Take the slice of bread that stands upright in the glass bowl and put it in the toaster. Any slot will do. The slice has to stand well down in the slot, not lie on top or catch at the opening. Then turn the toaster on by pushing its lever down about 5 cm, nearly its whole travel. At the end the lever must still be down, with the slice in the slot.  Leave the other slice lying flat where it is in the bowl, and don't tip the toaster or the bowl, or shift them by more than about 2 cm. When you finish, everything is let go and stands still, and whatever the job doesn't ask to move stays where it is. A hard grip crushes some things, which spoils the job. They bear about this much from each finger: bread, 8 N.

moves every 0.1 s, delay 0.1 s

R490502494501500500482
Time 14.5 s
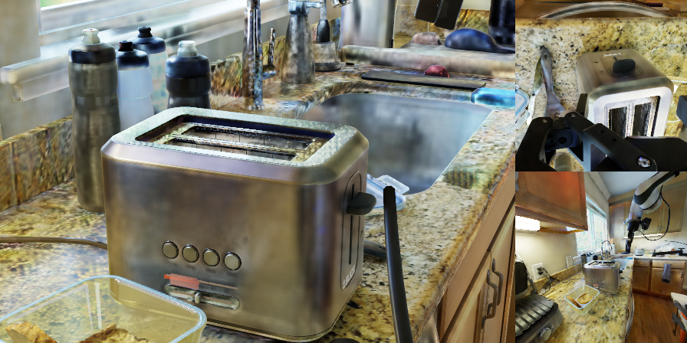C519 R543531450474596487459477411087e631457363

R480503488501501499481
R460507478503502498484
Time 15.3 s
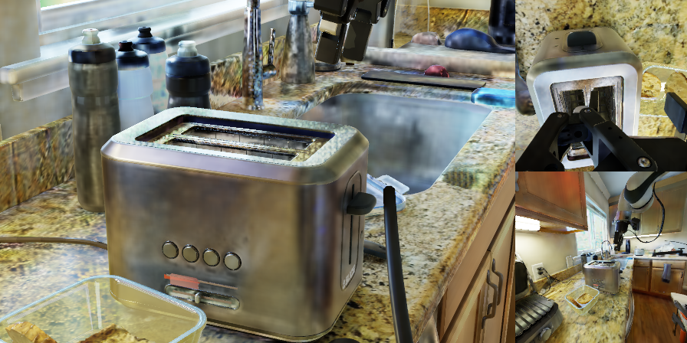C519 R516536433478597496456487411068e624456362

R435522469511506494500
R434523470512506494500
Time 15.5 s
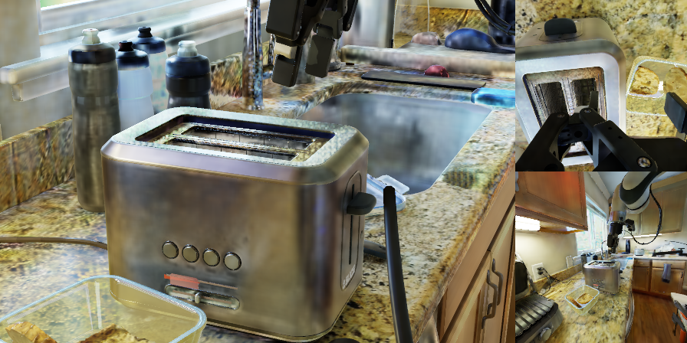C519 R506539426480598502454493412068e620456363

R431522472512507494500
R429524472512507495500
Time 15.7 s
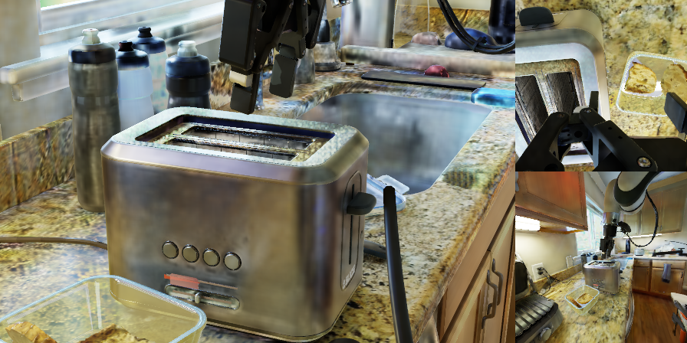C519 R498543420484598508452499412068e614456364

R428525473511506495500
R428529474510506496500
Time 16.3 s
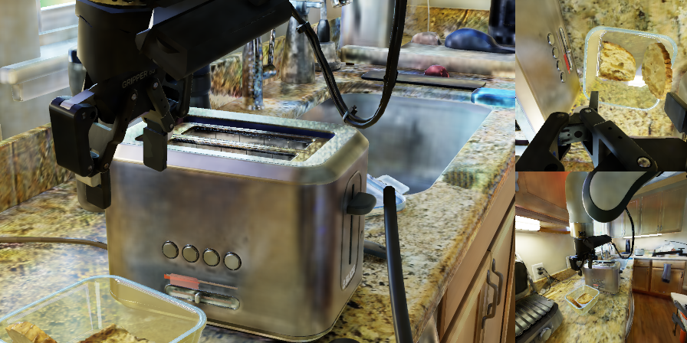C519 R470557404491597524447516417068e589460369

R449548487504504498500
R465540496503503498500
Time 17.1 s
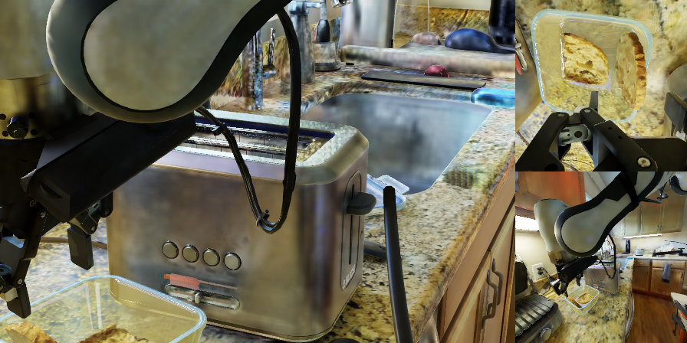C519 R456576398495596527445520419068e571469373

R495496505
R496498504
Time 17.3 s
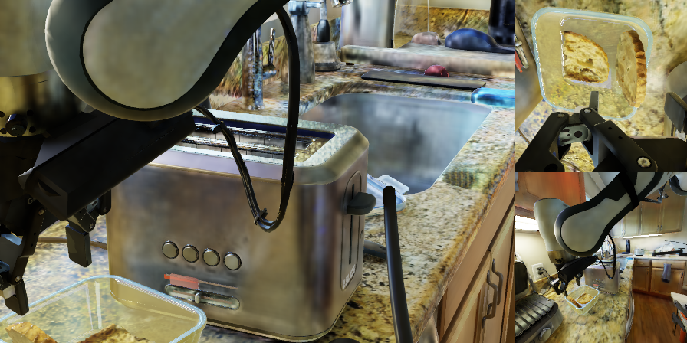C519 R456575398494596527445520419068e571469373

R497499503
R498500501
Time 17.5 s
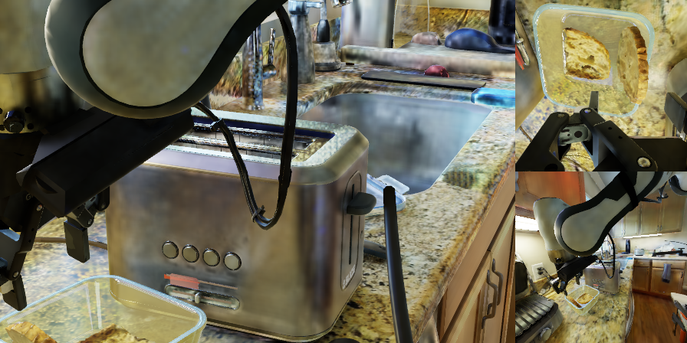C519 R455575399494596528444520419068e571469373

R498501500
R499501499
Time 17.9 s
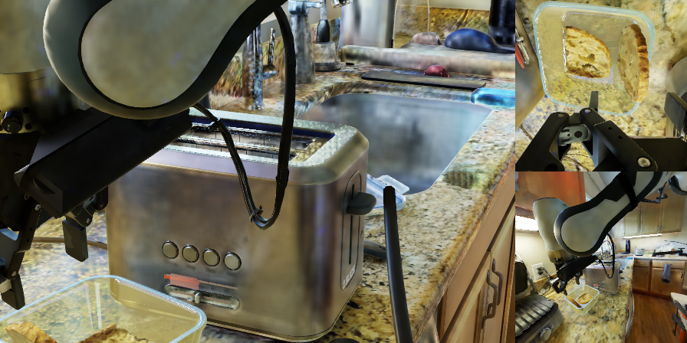C519 R455575399494596528444520420068e570470373

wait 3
R499510502500500500505
R498520504500500500505
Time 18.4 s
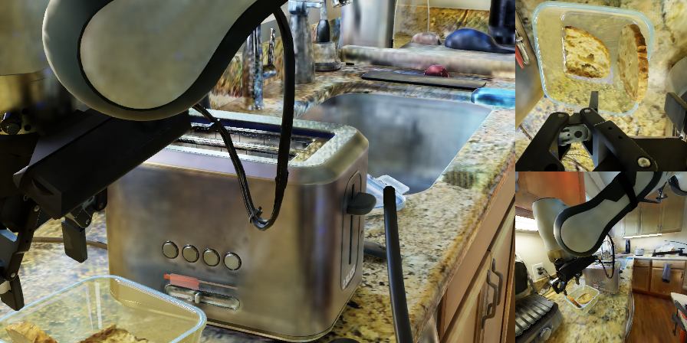C519 R455575399494596528444520420069e570470373

R499529506
R500534506
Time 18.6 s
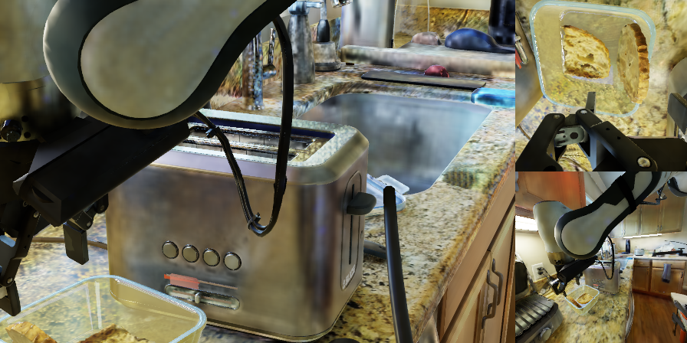C519 R454577400494596529444520420074e569471374

R502530505
R503524503
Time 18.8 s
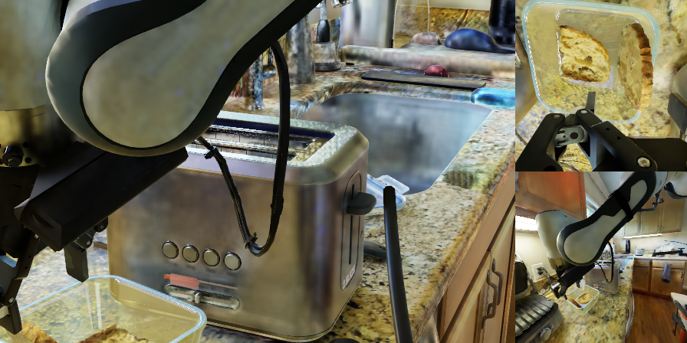C519 R454582401494596529444520420074e567472374

R505516501500500500460
R505511500500500500460
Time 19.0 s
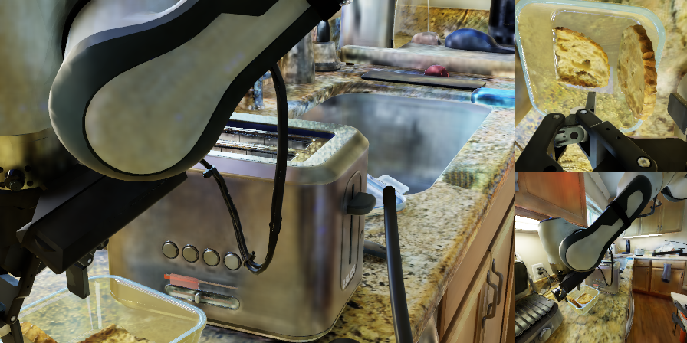C519 R453586402494596528444520420072e565474375

R506505499500500500460
R506502499500500500460
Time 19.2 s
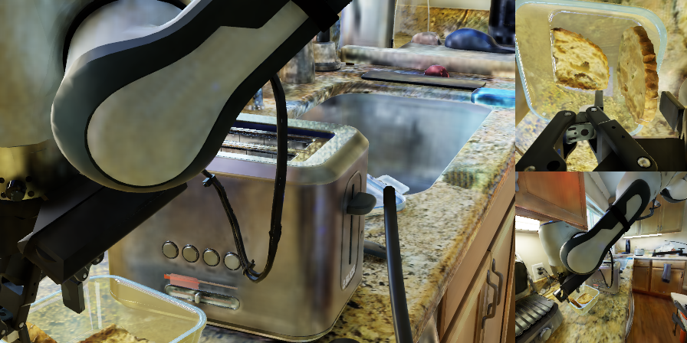C519 R453588402494596529444520420055e565474375

R506501499500500500460
R506501499500500500469
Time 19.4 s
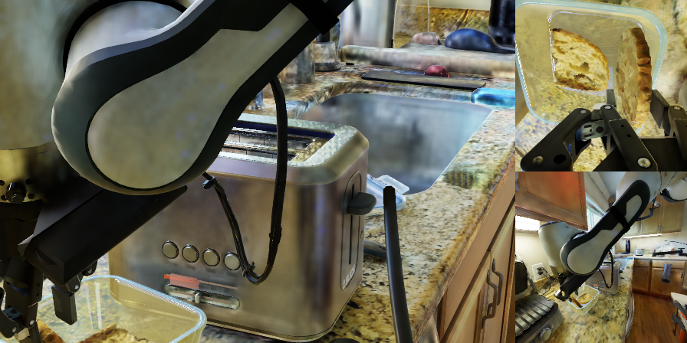C519 R453588402494596528444520420034e564474375

R506501500500500500480
R505500500500500500490
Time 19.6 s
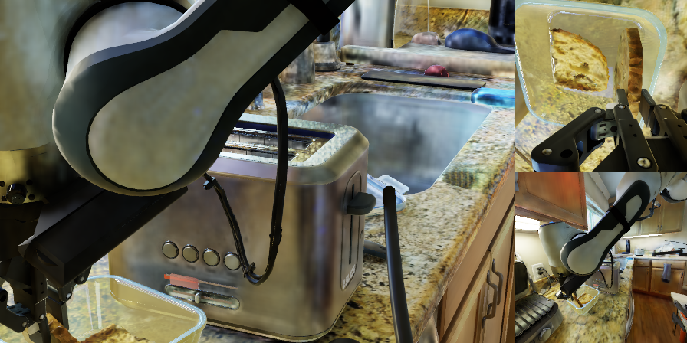C519 R454588402494596528444520420013e564474375

R505499500
R504498500
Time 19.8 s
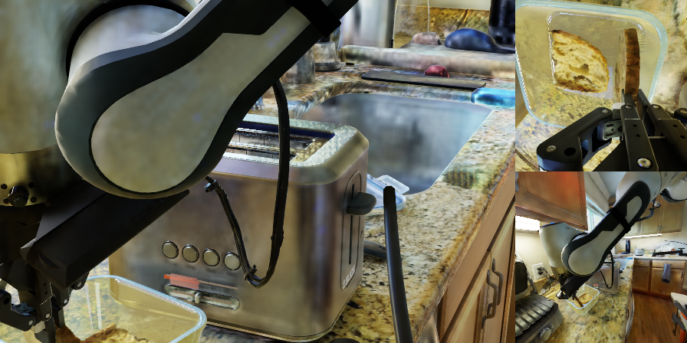C519 R454589402494596528444520420008e564474375

R504498500
R503498500
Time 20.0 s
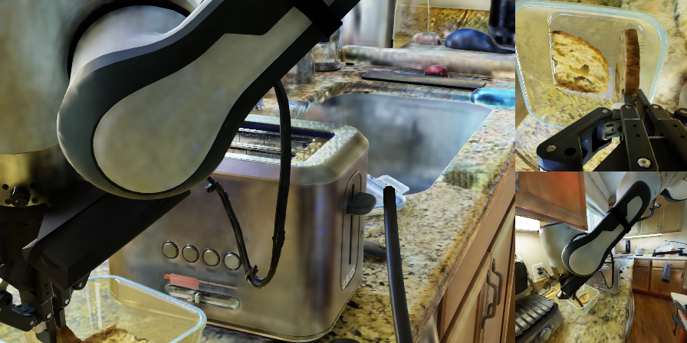C519 R454589402494596528444520420008e565474375

R502486499
R500474498
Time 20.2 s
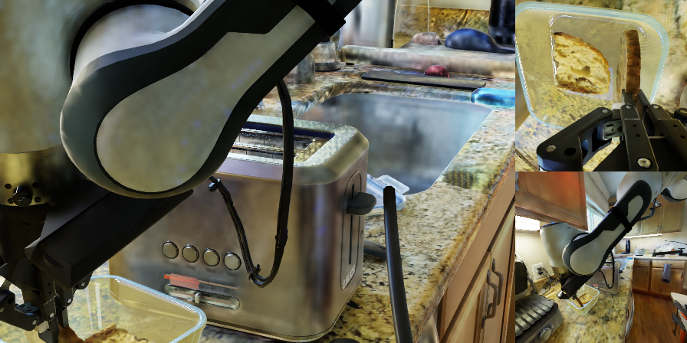C519 R455589402494596529444520420008e565474375

R501451500
R504432500499499499500
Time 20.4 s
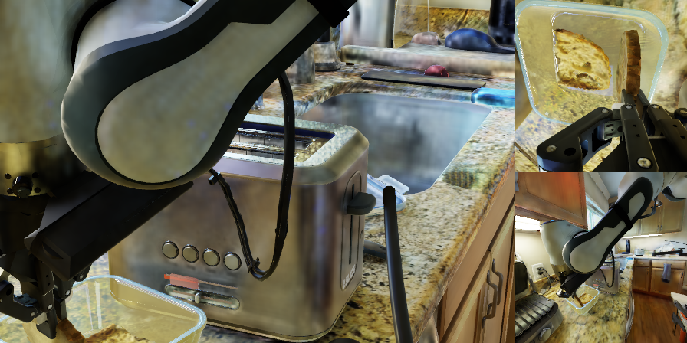C519 R454585402493595529444520420008e567472375

R510419505496497497500
R514413508493495496500
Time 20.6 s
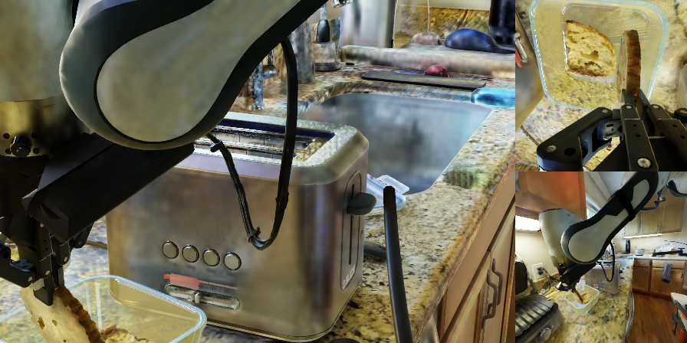C519 R454576403491595530443520420008e570470374

R521417518490492496500
R526423527489491496500
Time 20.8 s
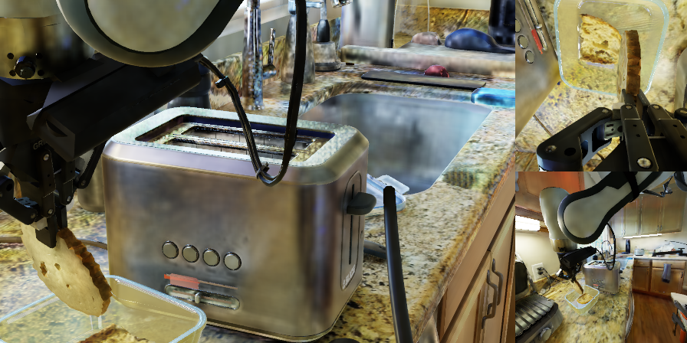C519 R456563405491595528444519419008e576466373

R532434537488489496500
R536442542487488496500
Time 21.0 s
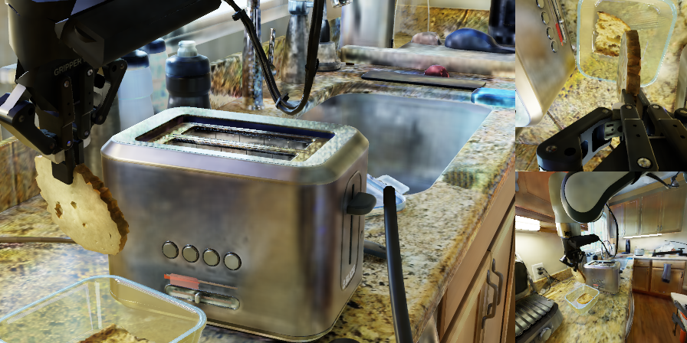C519 R460551410491597525447516417008e581463373

R541453548486488496500
R543461551486488496500
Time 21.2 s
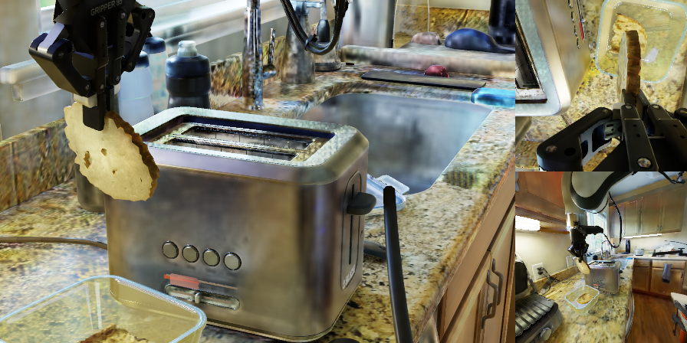C519 R466542418491598520451513414008e586462373

R544473553487488497500
R544481554487488498500
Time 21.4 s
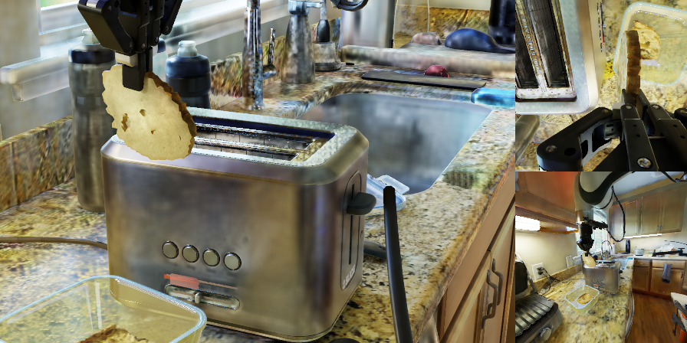C519 R474537428492599515454510412008e590460374

R540490549489489498500
R536496545490491499500
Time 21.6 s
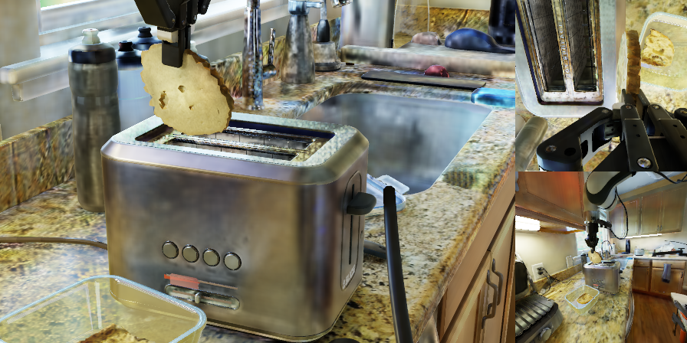C519 R482534438493599510458506410008e592460375

R524499531492493499500
R515500520494494500500
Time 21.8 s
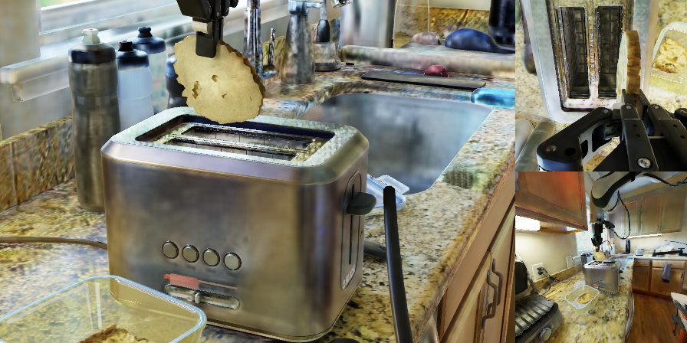C519 R488534446493599508460504409008e594460377

R505499506495494500500
R498499498495495500500
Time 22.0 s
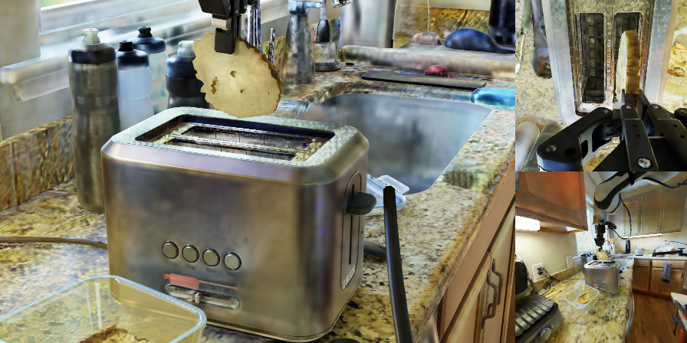C519 R491534451493600507460504408008e594460377

R495499494495495500500
R495499494495496500500
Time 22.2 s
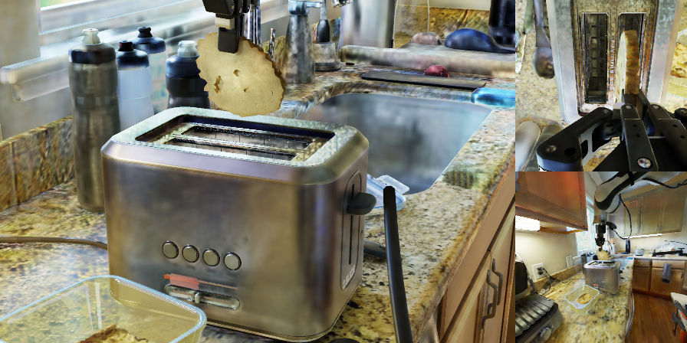C519 R492534451493600507461504408008e594460378

R495499494495496500500
R495499494495496500500
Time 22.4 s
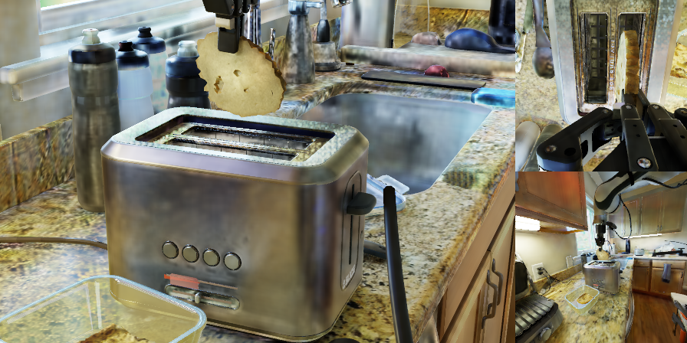C519 R492534451493600506461503408008e594460378

R495499496496496500500
R495498499498497500500
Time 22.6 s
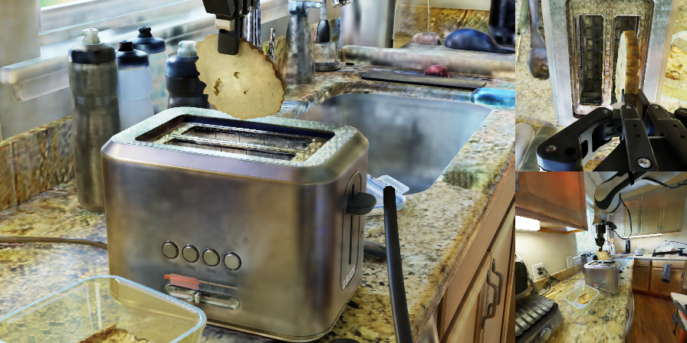C519 R492535450493600504463501407008e594460378

R495499501
R496500502
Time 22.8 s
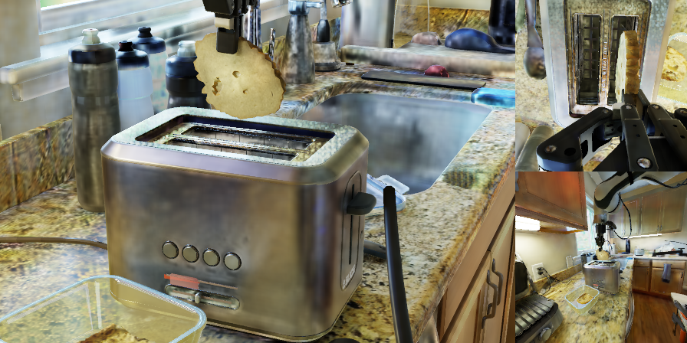C519 R491534449493600503464500407008e594460378

R497500502
hold
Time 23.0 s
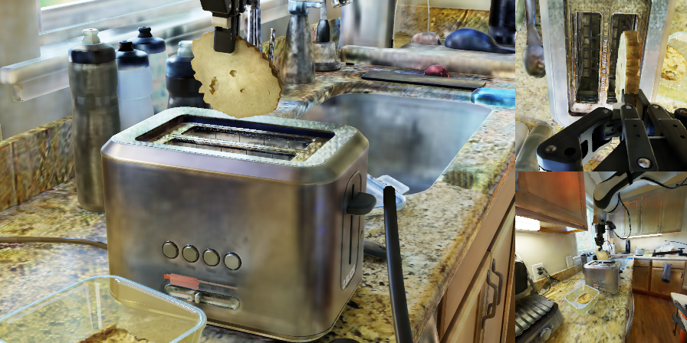C519 R491534449493600502465500406008e593460378

hold
hold
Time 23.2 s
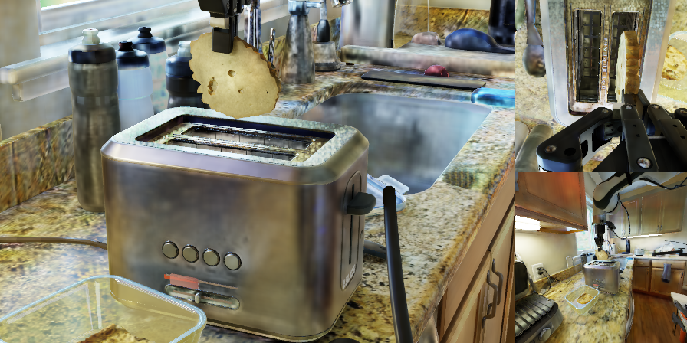C519 R490534450493600502465500406008e593460379

hold
hold
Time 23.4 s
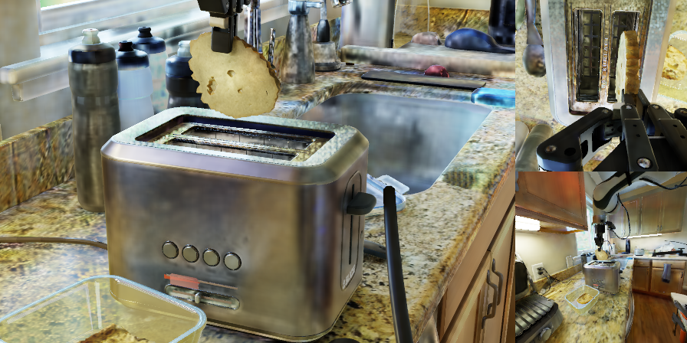C519 R490534450493600502465500406008e592460379

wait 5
R499508499
R497516500500501500500
R497527500
R497536501
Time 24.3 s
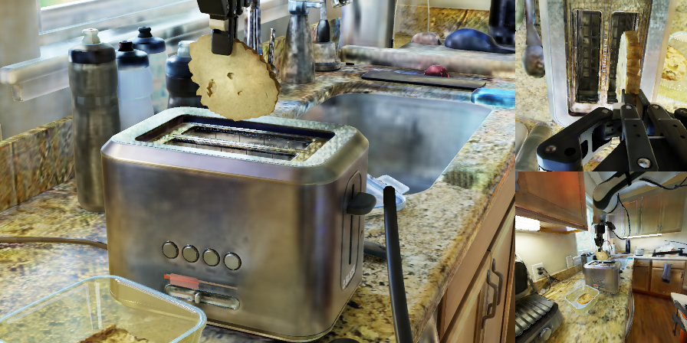C519 R490535450494600502465500406008e592460379

R496542502
R496543502501502502500
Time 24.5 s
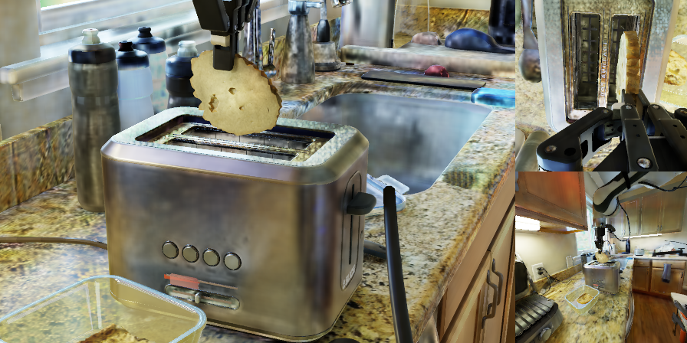C519 R491540449495600501465499406008e591461380

R496542501501502502500
R496541501502502503500
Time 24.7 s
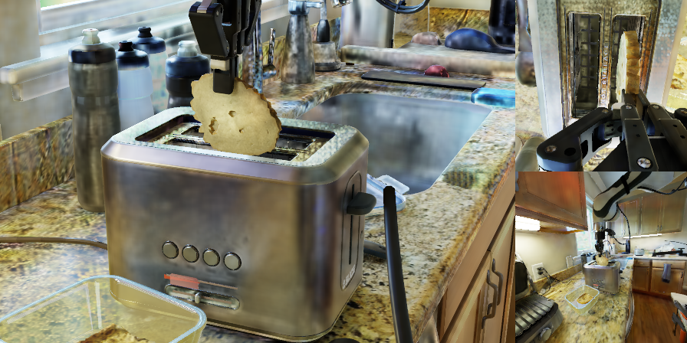C519 R491546450495600501465499406008e590461380

R496535501502502503500
R496530501502502503500
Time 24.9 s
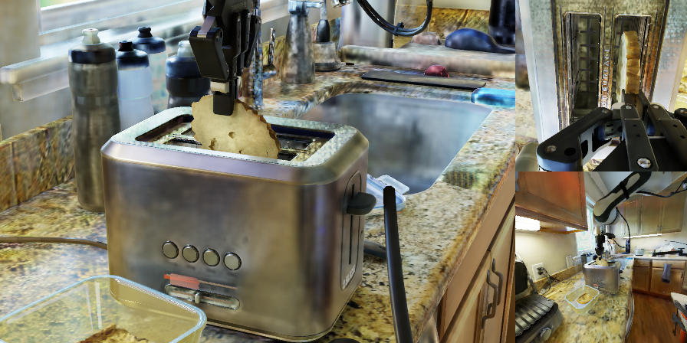C519 R490552450495600501465499406008e589462381

R497523500502502503500
R496519500502501503500
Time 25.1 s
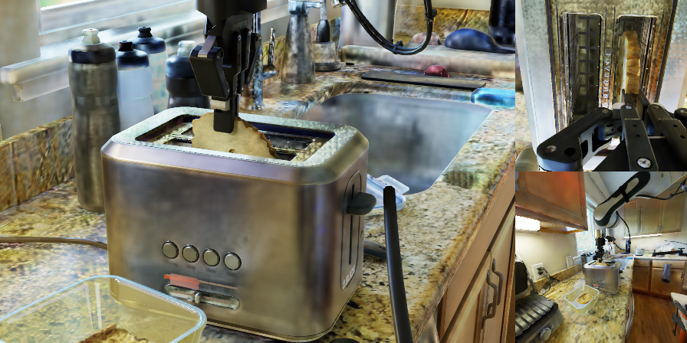C519 R491556450495600501465499406008e589462381

R496513500501501502507
R496509500501501502507
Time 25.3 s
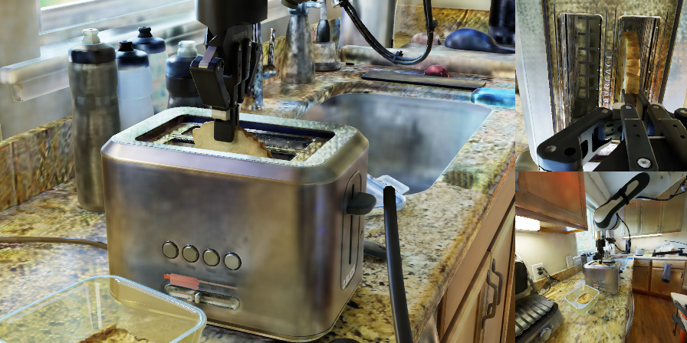C519 R491558450495600501465499406009e589462382

R496506501502501503506
R495505501502501503500
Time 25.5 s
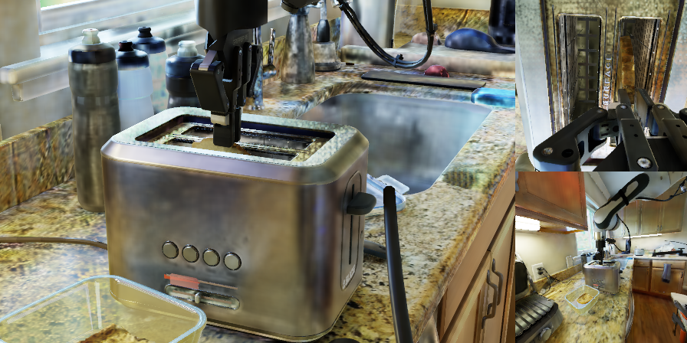C519 R491559450495600501465499406015e588462382

R496505501502501503500
R496505500501501502500
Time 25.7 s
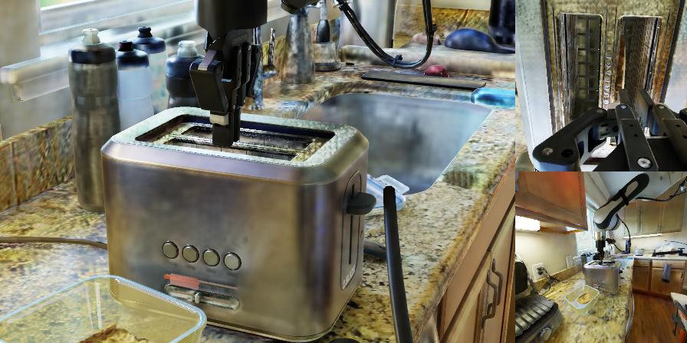C519 R490559450495600501465499406016e588462382

R498505499
R498503499
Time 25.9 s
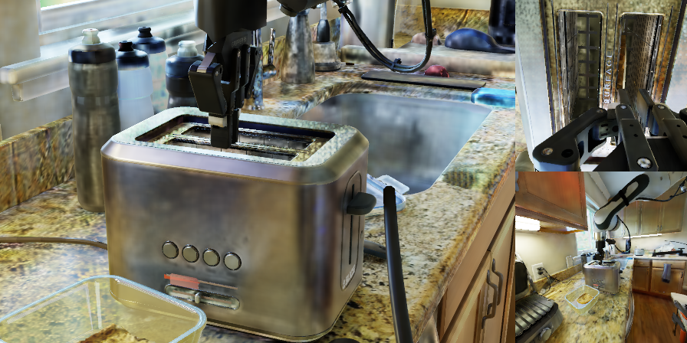C519 R490559450494600502464499407016e588462382

R498502499
hold
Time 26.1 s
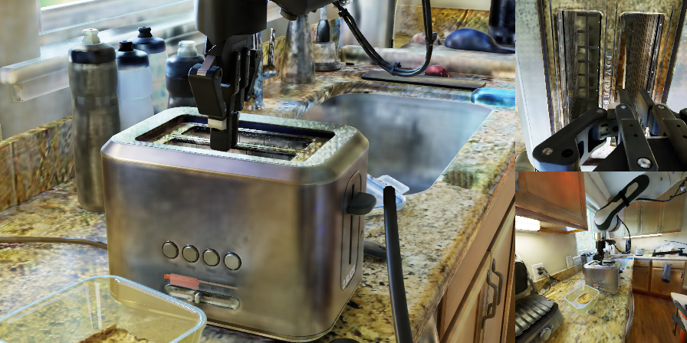C519 R490560450493600502464499407016e588462382

hold
hold
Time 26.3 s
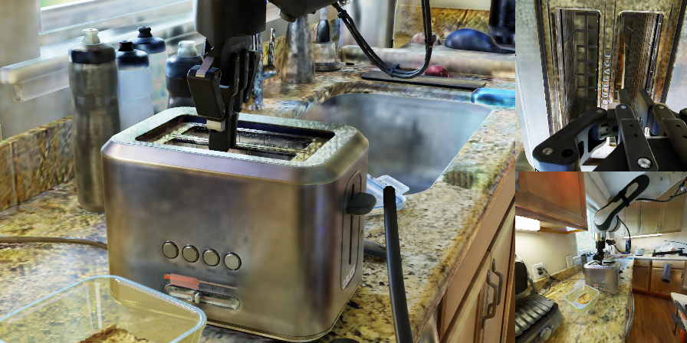C519 R490560450493600502464499407016e588462382

hold
hold
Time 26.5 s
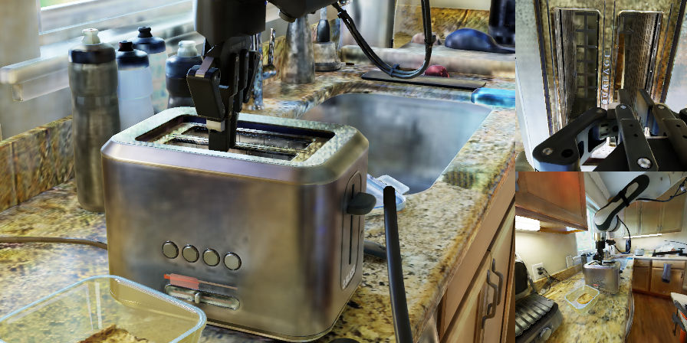C519 R489560450493600502464499407016e588462382

R506489499501501501500
R511479497
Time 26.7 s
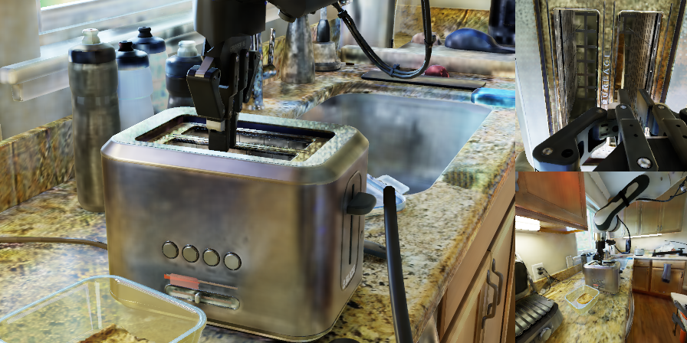C519 R489560450493600502464499407016e588462382

R528470493502500504500
R545463487503500507500
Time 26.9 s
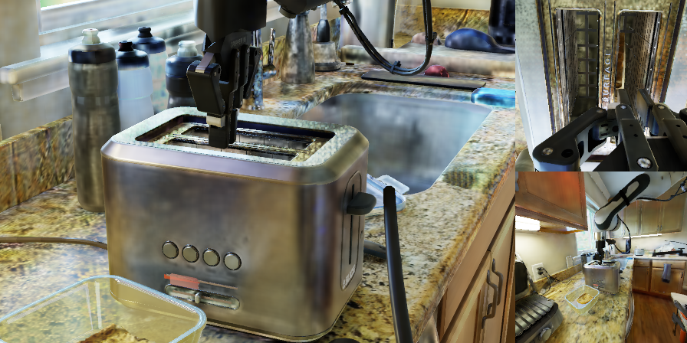C519 R490558450492600503463500407016e590462381

R561466482504500511500
R571471478506498514500
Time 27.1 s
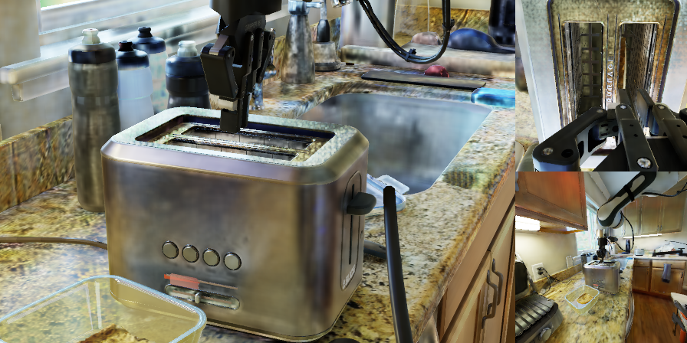C519 R494553450489599504462500408016e595460377

R577484475507497516500
R580494474507497516500
